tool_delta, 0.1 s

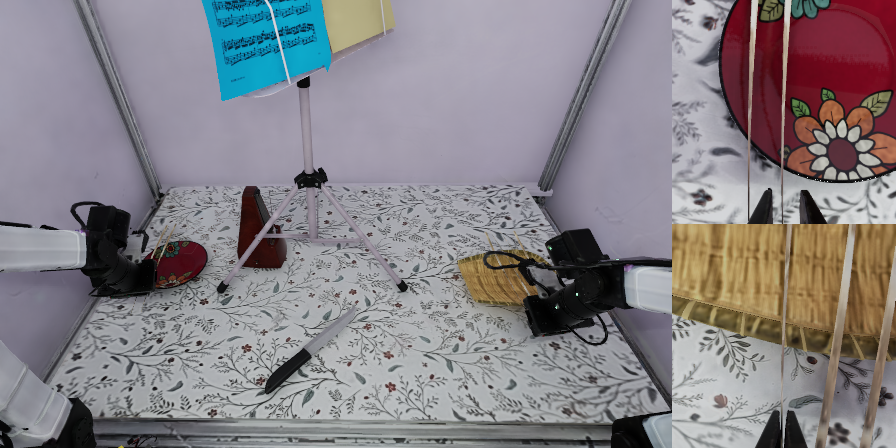R 372 621 427, -5 93 35, 99 0 14, 1. L -418 622 527, -5 90 44, 99 0 12, 17. Camera 663, -1 65 76, 100 2 0

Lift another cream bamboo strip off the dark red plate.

R503501507499501499499 L490499506501498499499
